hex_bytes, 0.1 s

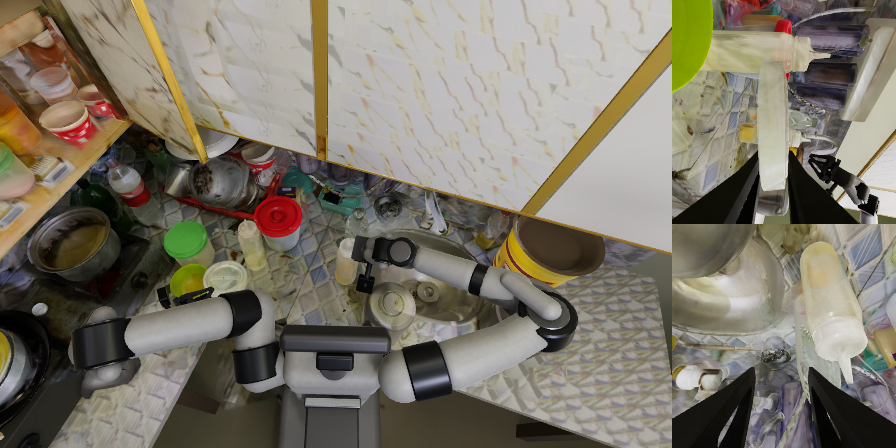R 121 893 469, 10 91 41, -97 0 23, 43. L -341 965 374, 59 17 79, 8 -99 15, 20. Camera 1167, 2 84 54, 100 -2 0

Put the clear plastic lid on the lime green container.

8008008008008008008328938077B98188267F4D67
